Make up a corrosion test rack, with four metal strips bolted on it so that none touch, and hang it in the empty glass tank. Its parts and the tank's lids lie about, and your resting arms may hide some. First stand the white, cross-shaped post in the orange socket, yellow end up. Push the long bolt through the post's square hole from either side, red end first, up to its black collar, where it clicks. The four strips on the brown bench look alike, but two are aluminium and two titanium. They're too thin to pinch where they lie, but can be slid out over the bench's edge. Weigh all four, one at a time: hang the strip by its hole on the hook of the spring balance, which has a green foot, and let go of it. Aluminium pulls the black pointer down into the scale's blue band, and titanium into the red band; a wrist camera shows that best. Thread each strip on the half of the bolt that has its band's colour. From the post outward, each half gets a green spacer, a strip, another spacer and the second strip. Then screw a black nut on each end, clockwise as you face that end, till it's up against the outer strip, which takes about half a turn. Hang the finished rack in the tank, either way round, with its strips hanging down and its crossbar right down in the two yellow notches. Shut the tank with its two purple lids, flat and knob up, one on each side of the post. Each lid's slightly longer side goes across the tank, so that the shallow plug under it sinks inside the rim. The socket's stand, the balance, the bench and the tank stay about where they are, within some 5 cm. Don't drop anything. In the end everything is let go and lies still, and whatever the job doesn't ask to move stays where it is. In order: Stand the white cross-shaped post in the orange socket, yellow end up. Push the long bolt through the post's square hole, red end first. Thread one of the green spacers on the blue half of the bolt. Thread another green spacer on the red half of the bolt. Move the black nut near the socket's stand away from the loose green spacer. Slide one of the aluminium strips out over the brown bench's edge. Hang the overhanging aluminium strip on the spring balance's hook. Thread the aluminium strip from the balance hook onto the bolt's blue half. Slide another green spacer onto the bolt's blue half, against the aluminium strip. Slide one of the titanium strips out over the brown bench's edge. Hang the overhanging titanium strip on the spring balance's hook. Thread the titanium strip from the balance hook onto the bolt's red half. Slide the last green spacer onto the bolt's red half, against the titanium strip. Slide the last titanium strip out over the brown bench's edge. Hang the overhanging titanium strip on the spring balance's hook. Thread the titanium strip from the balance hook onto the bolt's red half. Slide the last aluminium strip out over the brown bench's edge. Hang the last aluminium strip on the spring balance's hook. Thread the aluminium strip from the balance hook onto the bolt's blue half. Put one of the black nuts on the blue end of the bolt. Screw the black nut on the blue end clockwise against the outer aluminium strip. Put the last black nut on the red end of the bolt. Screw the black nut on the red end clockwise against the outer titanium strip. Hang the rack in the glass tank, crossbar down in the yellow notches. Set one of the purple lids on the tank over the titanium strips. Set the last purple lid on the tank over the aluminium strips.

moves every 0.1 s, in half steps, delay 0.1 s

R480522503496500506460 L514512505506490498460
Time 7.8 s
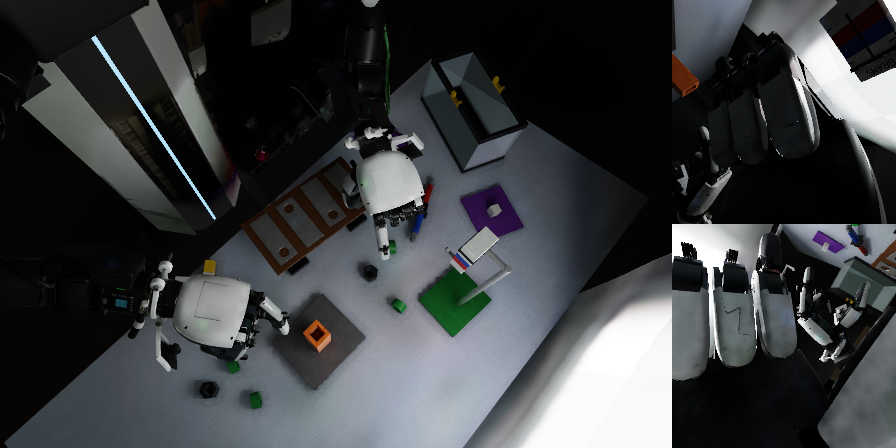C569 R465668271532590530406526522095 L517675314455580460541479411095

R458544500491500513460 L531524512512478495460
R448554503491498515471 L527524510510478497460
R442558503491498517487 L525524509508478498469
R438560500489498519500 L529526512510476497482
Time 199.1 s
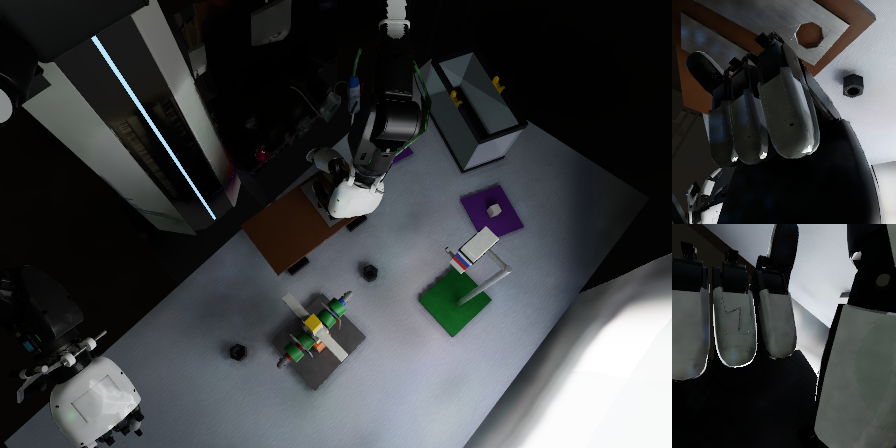C569 R412681243511599508440501580043 L493680344414535537508581441043

R480502497498500506500
R482500499498500506500
R486500499
R494500498
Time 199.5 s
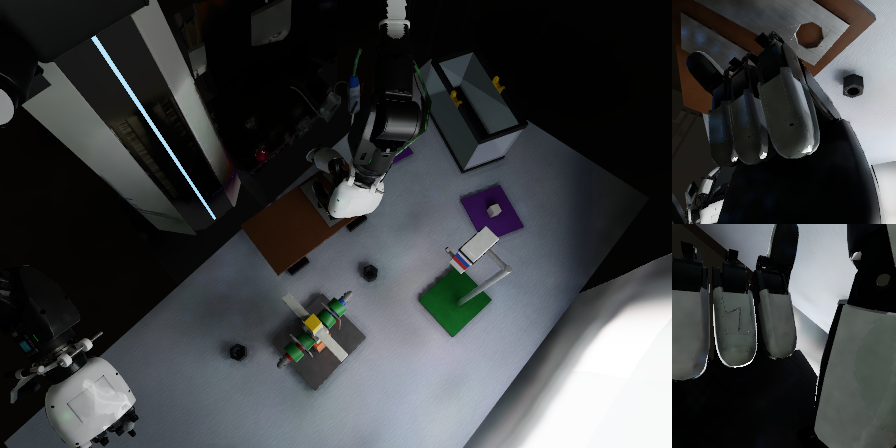C569 R409681243509599507440499580043 L493680344414535537508581441043

hold
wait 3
L500510500
L502522498498500500500
L510526499498502496500
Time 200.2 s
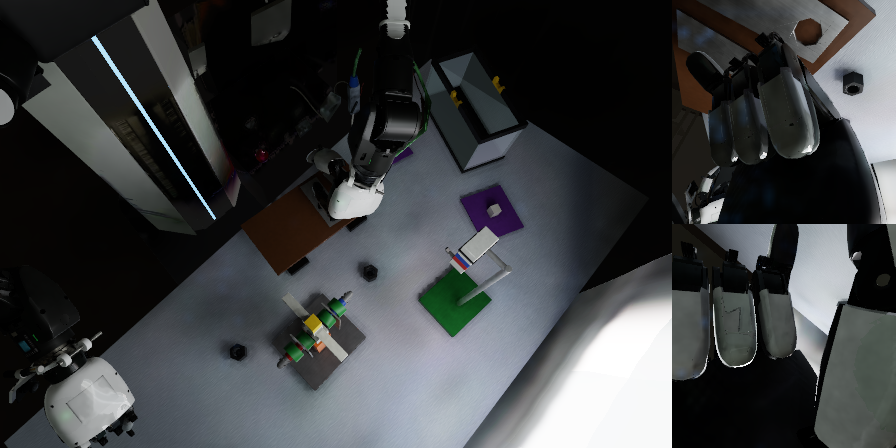C569 R409681243508599507440499580043 L493681343414536537507580440043

L520524503497506490500
L516514501498504492500
L506506502
L523508479496500496500
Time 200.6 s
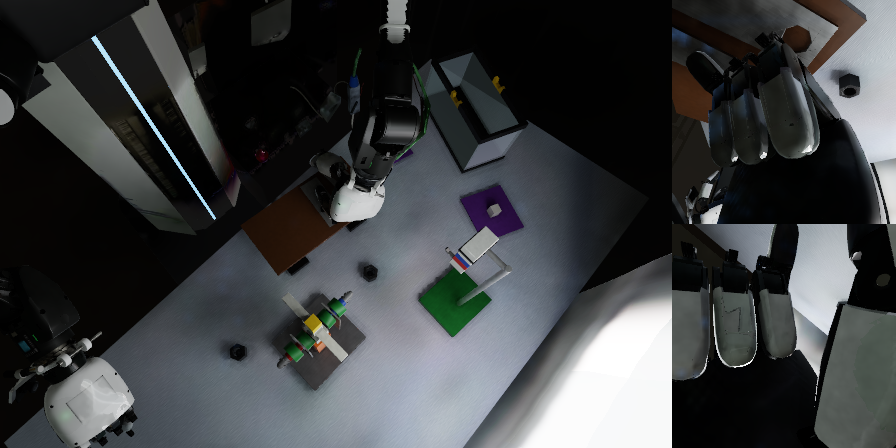C569 R408681243508599507440499580043 L494684343416538538508579439043

L534510458494500494500
L536512456494498492500
L536512458494500492500
L532510464496500494500
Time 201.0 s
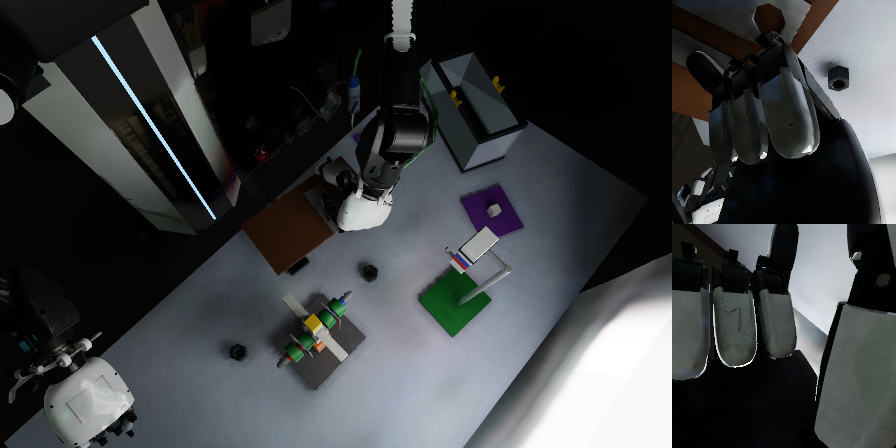C569 R408681243508599507440499580044 L497684338415539537508578438042

L532510466496500494500
L525510477498500494500
L523510481498500494500
L523510481498502494500
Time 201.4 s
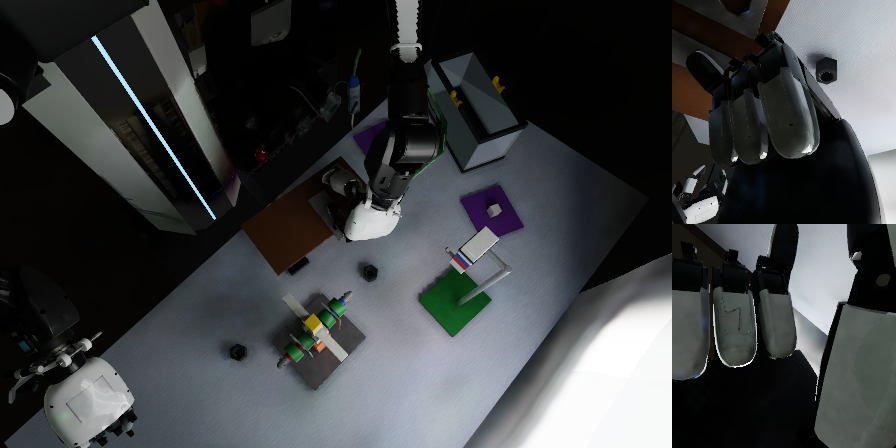C569 R408681243508599507440499580044 L500684333415538537508578438042

L523510479496500494500
L523510479496500492500
L523510481498500492500
L523510481498500494500
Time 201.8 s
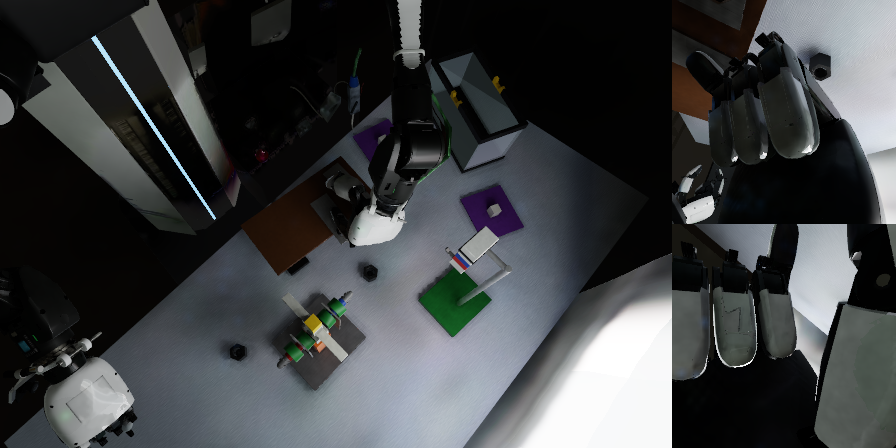C569 R408681243508599507440499580044 L502684331415539537509578438042

L521510485498500494500
L517510489498500494500
L514510493496502494500
L514510495496502494500
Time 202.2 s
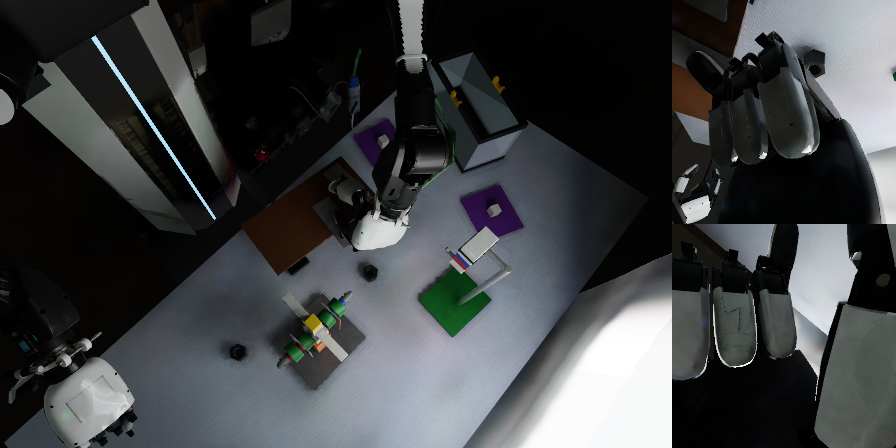C569 R408681243508599507440499580044 L503684329415539537509578438042

L514510495498500494500
L514510495498500494500
L514510495498500494500
L514510495498500494500
L514510495498500494500
L516510491498500494500
L519510485498500494500
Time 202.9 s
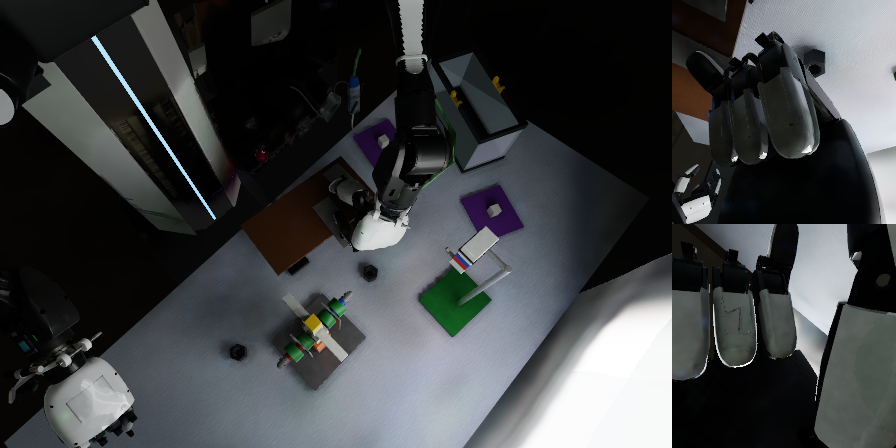C569 R408681243508599507440499580044 L503684329415539537509578438042

L523510481496500494500
L523510481496500492500
L519510487498500492500
L516510491498502494500
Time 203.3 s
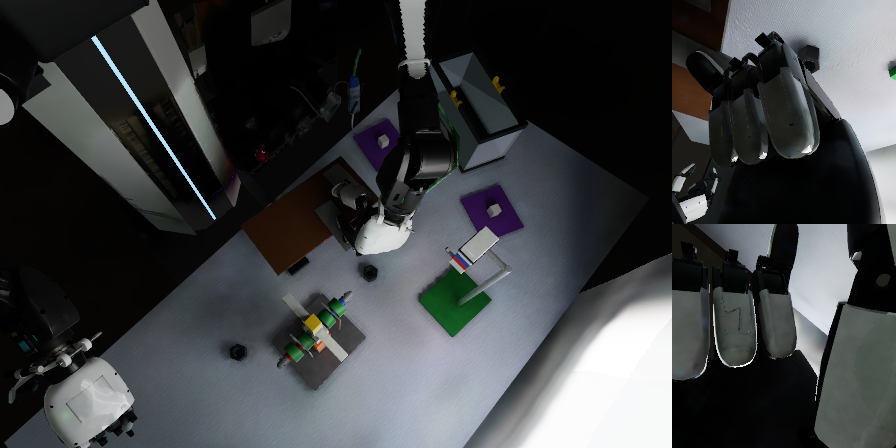C569 R408681243508599507440499580044 L504684327415539536509578438042

L514510495498502494500
L514510495498500494500
L514510495498500494500
L514510495498500494500
L514510495498500494500
L514510495496500494500
L500496504502498500500
L487482513506496508500
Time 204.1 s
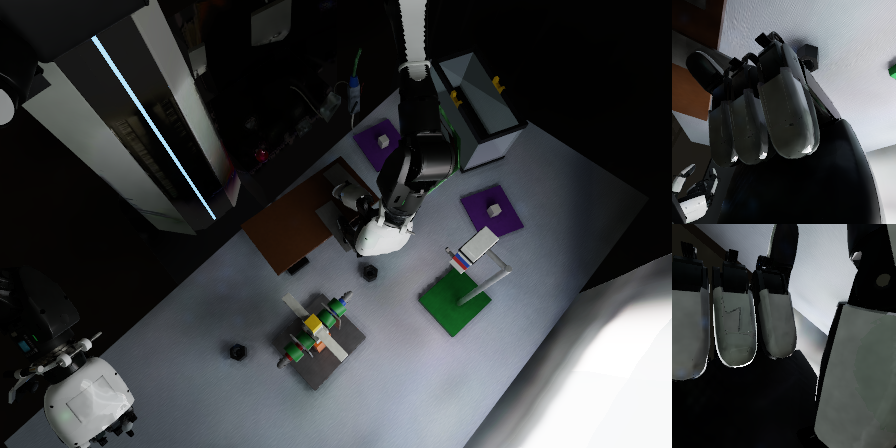C569 R408681243508599507440499580044 L504684327415539537509578438042

L485466515509492512484
L487454513511486513484
L502470506511476511489
L514490501511468511500
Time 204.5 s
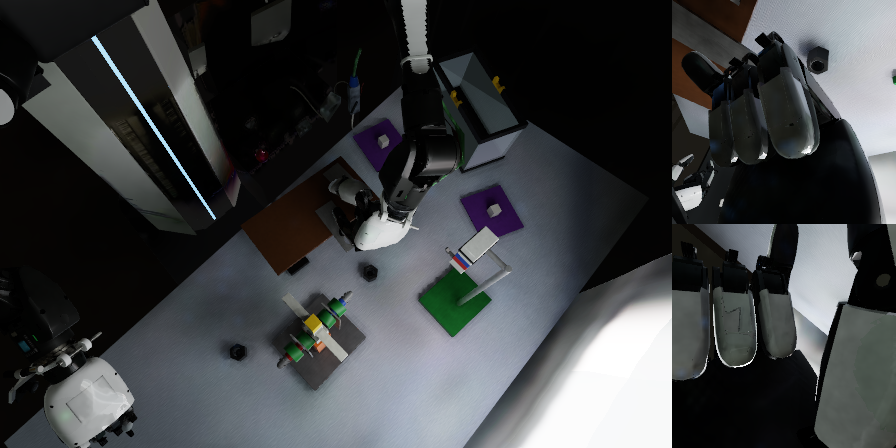C569 R408681243508599507440499580044 L502677328409529531508582444032

L530508496508464508500
L540520494508462504500
L544528492508460504500
L543530490508460504500
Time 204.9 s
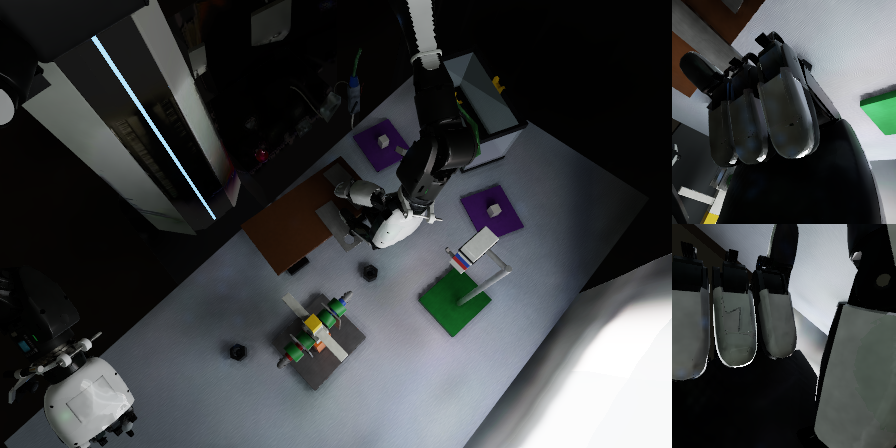C569 R408681243508599507440499580044 L506679326404524512515585450031

L543534488508460502500
L541536486506462500500
L526524493504476500500
L518522491504480502500
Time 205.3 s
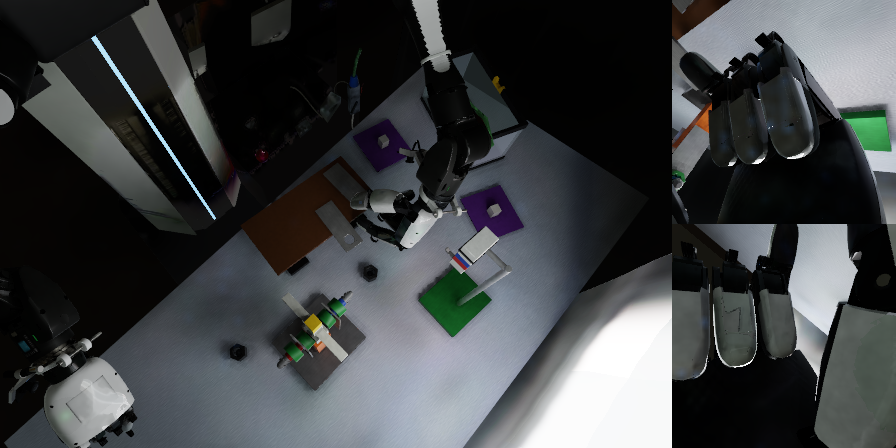C569 R408681243508599507440499580044 L514685323404523486526587459031

L513524487504476504500
L515528489504478502500
L512518495502488500500
L502514496502488500500
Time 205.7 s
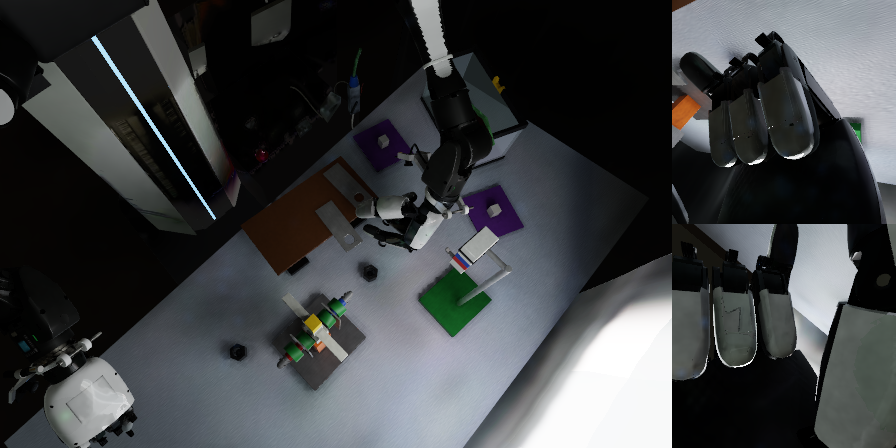C569 R408681243508599507440499580044 L516689321406521475529589464031

L496514494502486502500
L494516496502490502500
L494514496502490502500
L492514494502488502500
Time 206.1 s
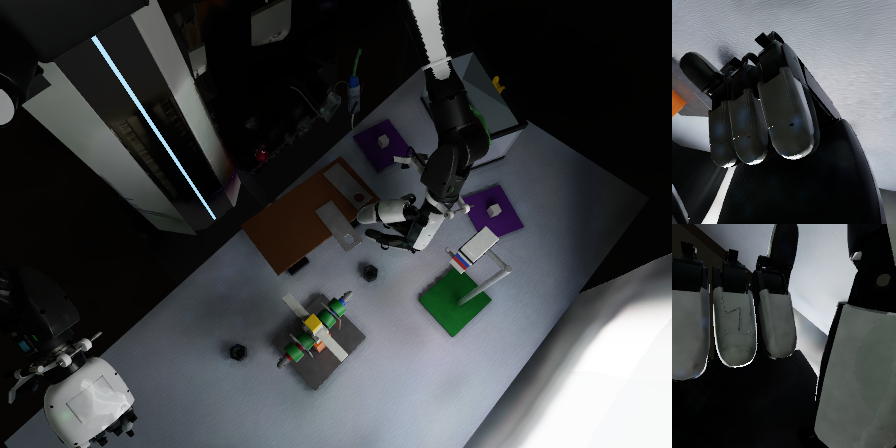C569 R408681243508599507440499580044 L516691319408521465532589468031

L492514496502488502500
L492510500502494502500
L496506502
L498502502
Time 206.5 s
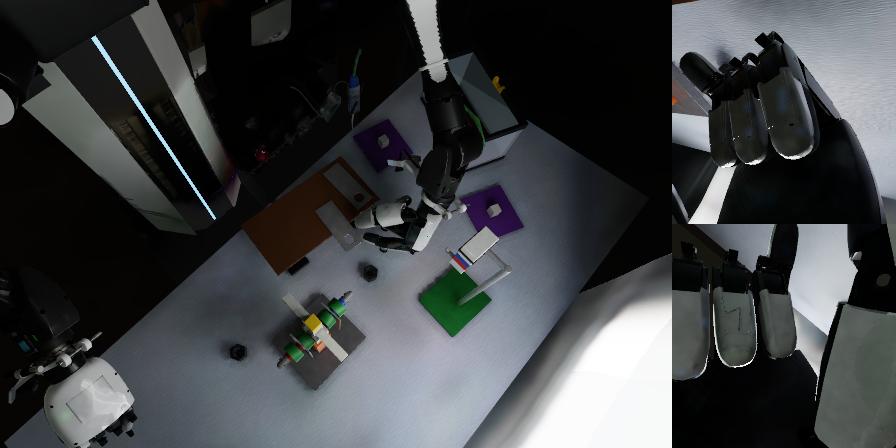C569 R408681243508599507440499580044 L515693318410520461533589470031

hold
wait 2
L478502501
L458502500
L450500503
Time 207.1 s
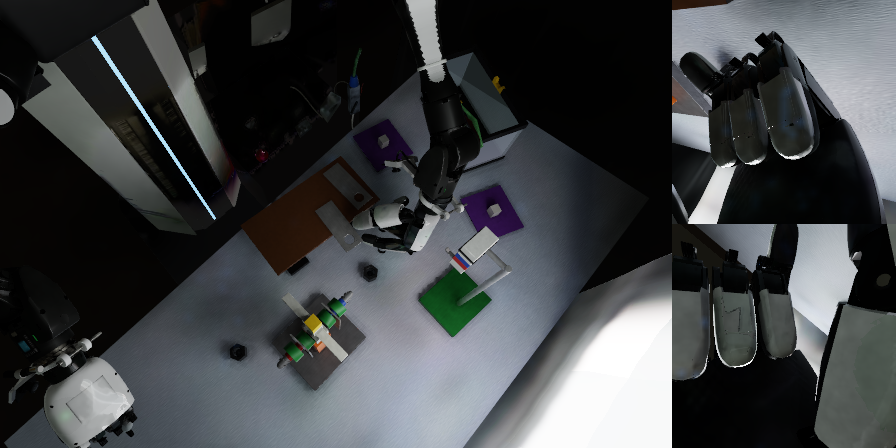C569 R408681243508599507440499580044 L512693317411520459534590471031

L456498505
L478498503500500500471
L494498504500500500471
L502500502500500500484
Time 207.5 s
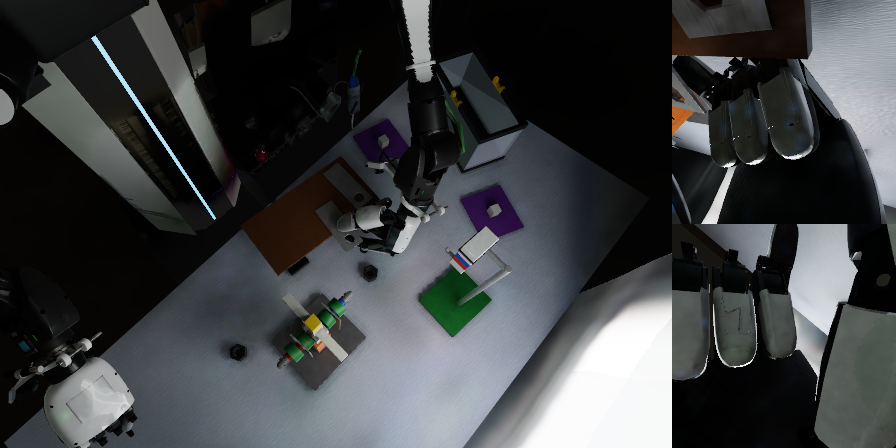C569 R408681243508599507440499580044 L506693317410519460532590470012

L502500502
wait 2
L504492498
L510482491
L510468491
L513458487
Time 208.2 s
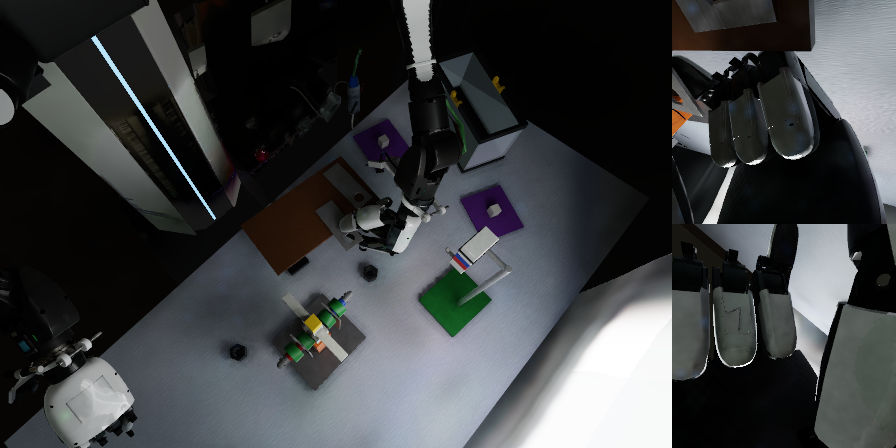C569 R408681243508599507440499580044 L506691317410519461532590471004

L510470491
L506486494
L502496498
L502496498
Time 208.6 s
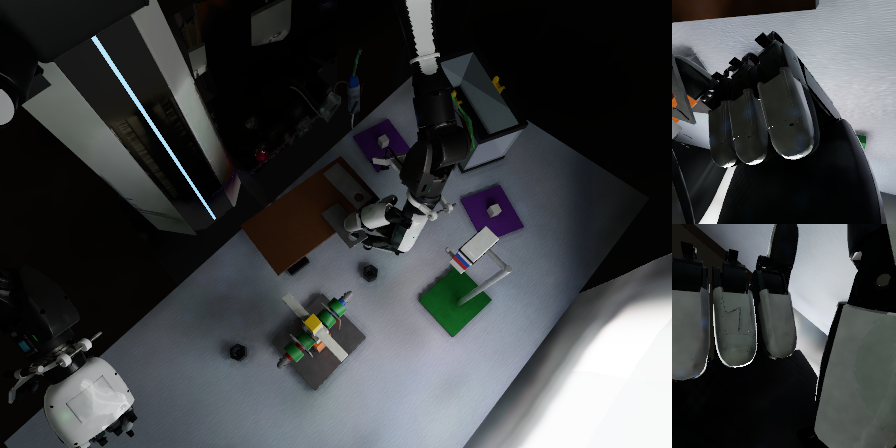C569 R408681243508599507440499580044 L508687316410520461532590471001

L500496496
L500496496
L500498496
hold
hold
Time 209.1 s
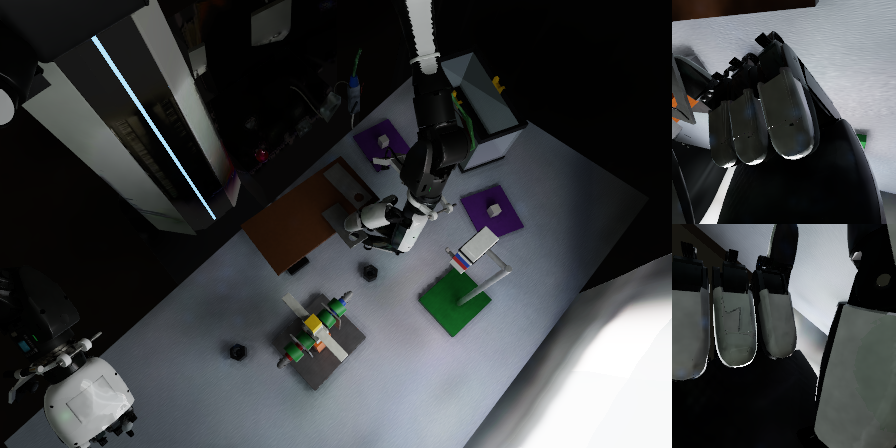C569 R408681243508599507440499580044 L508687316410520461533590471001

L510492493496484502500
L519484487492470506500
L529482488490464505500
L534484492492462504500
L534484492490464503500
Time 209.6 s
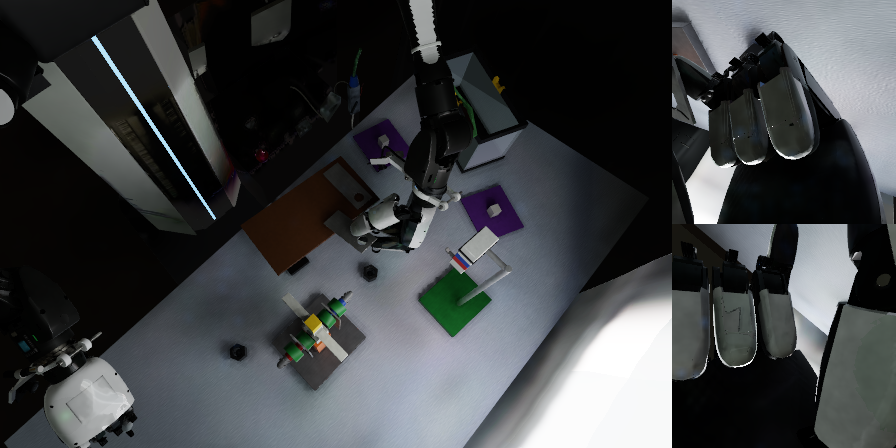C569 R408681243508599507440499580044 L512683312421513439535590474001

L534486492488464501500
L536490492484468495500
L538494494479472489500
L538498494477478481500
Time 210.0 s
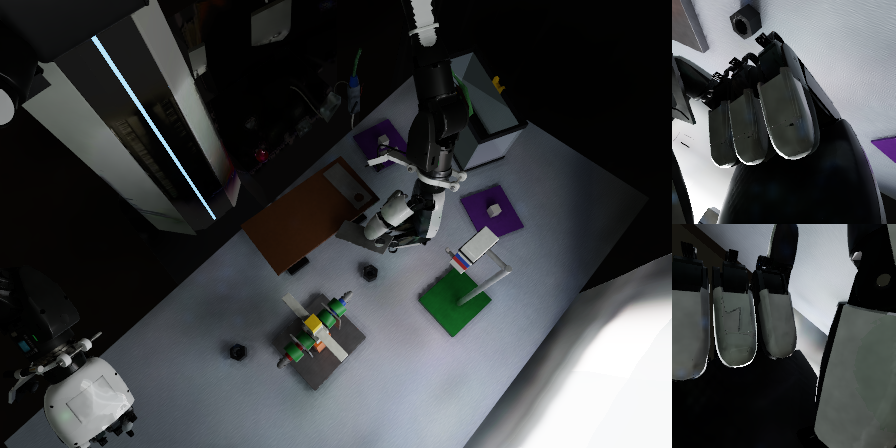C569 R408681243508599507440499580044 L519681309438506422543586472001

L536500496475482475500
L530502498472490472500
L526502501474494471500
L526500503472498472500
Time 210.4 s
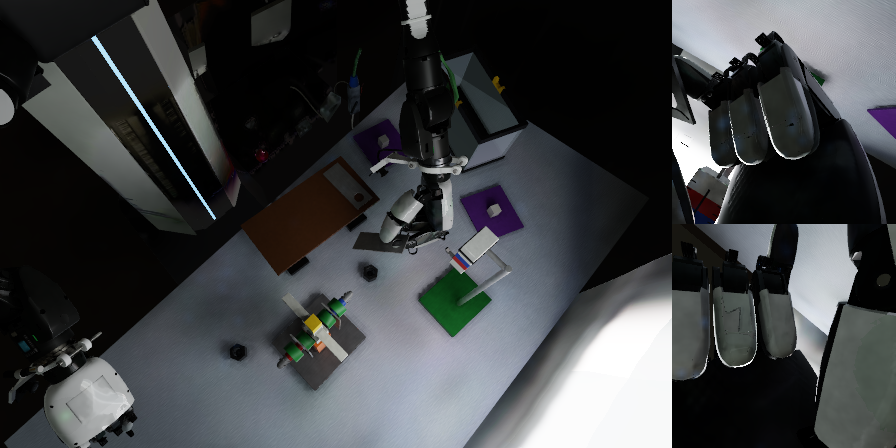C569 R408681243508599507440499580044 L525681308446501416558573464001

L524500503472500472500
L522500505472502470500
L520498503470502474500
L518500505470504474500
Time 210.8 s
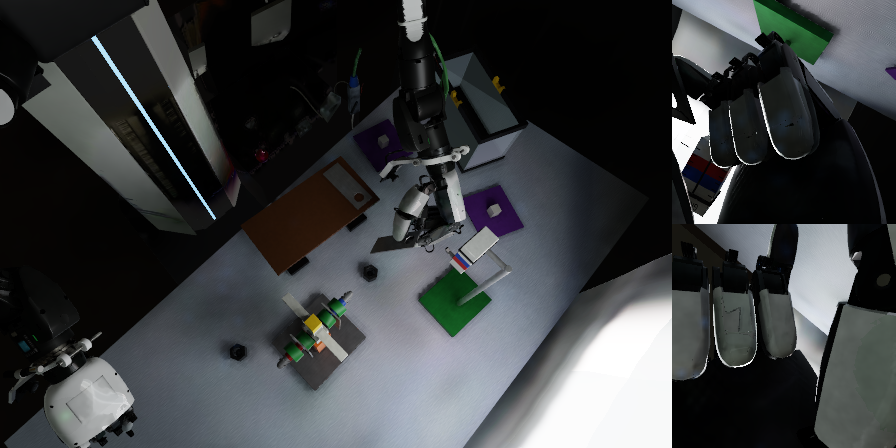C569 R408681243508599507440499580044 L531680308446496416571552452001

L518500507472502474500
L520498507472500472500
L520498505470500472500
L520498505470498474500
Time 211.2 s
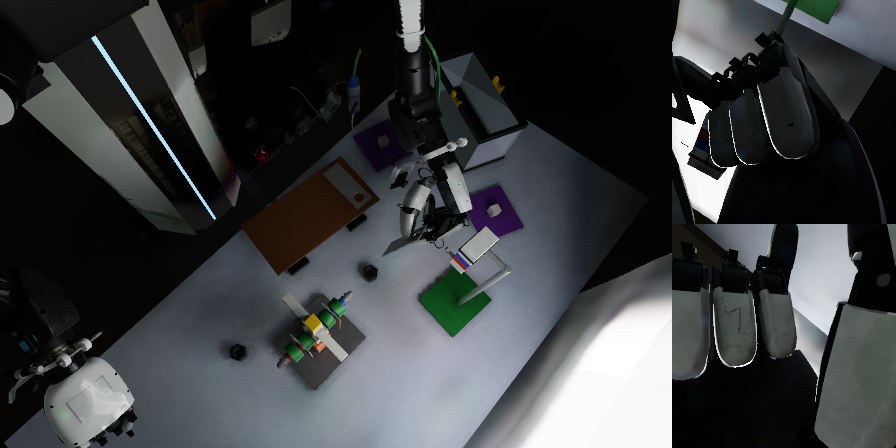C569 R408681243508599507440499580044 L535678309443489418578524442001

L520498505472498474500
L524498497474496471500
L525498489476496473500
L517500489483498483500
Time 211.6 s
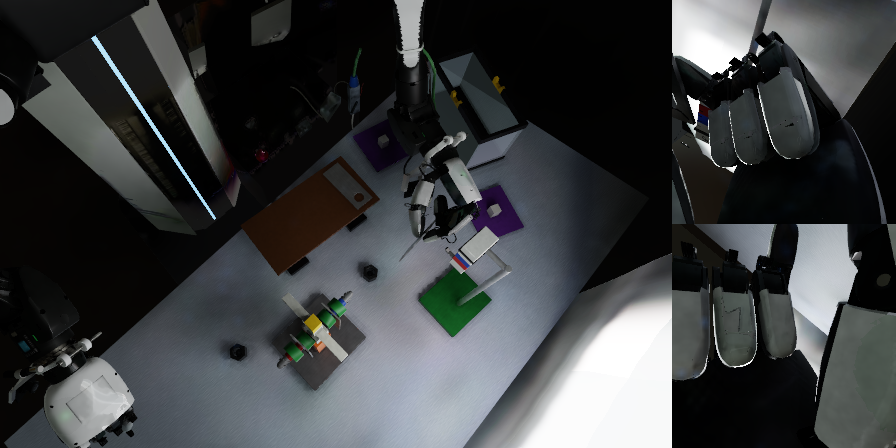C569 R408681243508599507440499580044 L540677308443485419582498442001

L513504489492500492500
L511504489
L511502489
L509498487498500498500
